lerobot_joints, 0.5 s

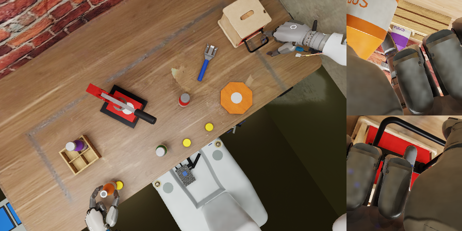R joints -46 -67 -11 -52 -18 44 23, 524 -527 70, 3 17 -98, -98 19 0, 39, tips -67 -138 233, -65 -187 234, -33 -144 134, -12 -146 130, 7 -153 122. L joints 111 47 -12 -118 5 -2 27, 395 315 76, 51 -61 -61, 76 65 -1, 41, tips -58 139 219, -58 193 221, -24 149 122, -4 151 119, 16 156 110. Camera 450 -7 979, 6 -5 -100, -55 -83 1
{"right_j1.pos": -45.8, "right_j2.pos": -67.1, "right_j3.pos": -11.2, "right_j4.pos": -52.4, "right_j5.pos": -18.5, "right_j6.pos": 43.5, "right_j7.pos": 23.2, "right_grip.pos": 41, "right_thumb_x.pos": -67.5, "right_thumb_y.pos": -137.7, "right_thumb_z.pos": 232.7, "right_index_x.pos": -65.4, "right_index_y.pos": -187.2, "right_index_z.pos": 233.9, "right_middle_x.pos": -33.2, "right_middle_y.pos": -143.6, "right_middle_z.pos": 133.8, "right_ring_x.pos": -12.5, "right_ring_y.pos": -146.1, "right_ring_z.pos": 130.2, "right_little_x.pos": 6.8, "right_little_y.pos": -152.8, "right_little_z.pos": 122.0, "left_j1.pos": 111.1, "left_j2.pos": 47.3, "left_j3.pos": -12.1, "left_j4.pos": -118.5, "left_j5.pos": 5.2, "left_j6.pos": -1.7, "left_j7.pos": 27.5, "left_grip.pos": 43, "left_thumb_x.pos": -57.6, "left_thumb_y.pos": 138.5, "left_thumb_z.pos": 219.3, "left_index_x.pos": -58.2, "left_index_y.pos": 192.5, "left_index_z.pos": 220.7, "left_middle_x.pos": -24.4, "left_middle_y.pos": 148.5, "left_middle_z.pos": 121.7, "left_ring_x.pos": -3.6, "left_ring_y.pos": 150.8, "left_ring_z.pos": 118.5, "left_little_x.pos": 16.0, "left_little_y.pos": 156.2, "left_little_z.pos": 110.1}

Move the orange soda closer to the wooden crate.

{"right_j1.pos": -45.8, "right_j2.pos": -67.1, "right_j3.pos": -11.2, "right_j4.pos": -52.4, "right_j5.pos": -18.5, "right_j6.pos": 43.5, "right_j7.pos": 23.2, "right_grip.pos": 40, "right_thumb_x.pos": -67.5, "right_thumb_y.pos": -137.7, "right_thumb_z.pos": 232.7, "right_index_x.pos": -65.5, "right_index_y.pos": -187.4, "right_index_z.pos": 233.9, "right_middle_x.pos": -33.2, "right_middle_y.pos": -143.6, "right_middle_z.pos": 133.8, "right_ring_x.pos": -12.5, "right_ring_y.pos": -146.1, "right_ring_z.pos": 130.2, "right_little_x.pos": 6.8, "right_little_y.pos": -152.8, "right_little_z.pos": 122.0, "left_j1.pos": 111.3, "left_j2.pos": 46.2, "left_j3.pos": -16.2, "left_j4.pos": -111.6, "left_j5.pos": 2.1, "left_j6.pos": -5.2, "left_j7.pos": 27.7, "left_grip.pos": 0, "left_thumb_x.pos": -57.6, "left_thumb_y.pos": 138.5, "left_thumb_z.pos": 219.3, "left_index_x.pos": -58.0, "left_index_y.pos": 191.9, "left_index_z.pos": 220.7, "left_middle_x.pos": -24.4, "left_middle_y.pos": 148.5, "left_middle_z.pos": 121.7, "left_ring_x.pos": -3.6, "left_ring_y.pos": 150.8, "left_ring_z.pos": 118.5, "left_little_x.pos": 16.0, "left_little_y.pos": 156.2, "left_little_z.pos": 110.1}
